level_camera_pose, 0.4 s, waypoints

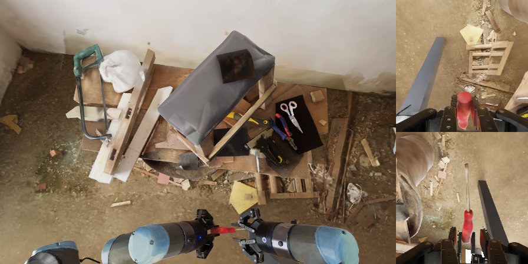R 113 758 -99, -50 86 -1, 3 0 -100, 36. L 49 803 -100, 53 85 -1, 1 1 100, 21. Camera 977, 0 96 27, 100 0 0
R528689225450586499503500400036 L512701225553585499501501600021

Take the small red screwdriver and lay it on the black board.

R521702224449586500501500400035 L512701225553585499501501600000
